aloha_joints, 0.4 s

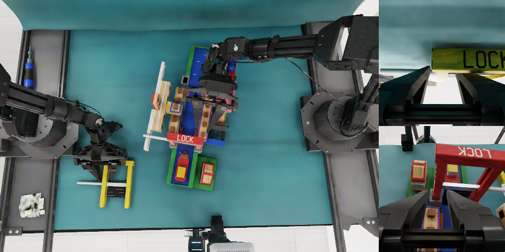R joints -23 25 13 67 82 -135, -29 -34 141, -90 21 -39, 19 98 10, 23. L joints -3 8 63 -73 48 -26, -159 277 17, -71 4 -70, -5 -100 -1, 33. Camera -164 7 800, 21 0 -98, -2 -100 0
[-0.058, 0.148, 1.104, -1.268, 0.842, -0.453, 0.52, -0.401, 0.440, 0.231, 1.163, 1.438, -2.354, 0.37]

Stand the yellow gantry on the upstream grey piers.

[-0.053, 0.158, 1.102, -1.268, 0.852, -0.435, 0.00, -0.401, 0.440, 0.231, 1.163, 1.438, -2.354, 0.37]
